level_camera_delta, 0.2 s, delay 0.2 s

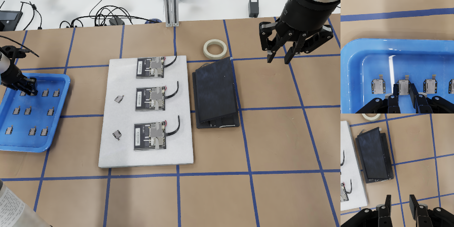R 232 419 329, 2 100 0, 99 -2 -15, 34. L -612 759 458, 0 100 0, 100 0 -3, 24. Camera 778, -4 91 42, 100 5 0

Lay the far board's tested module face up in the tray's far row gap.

R500500500500500500501 L501503499500500500511
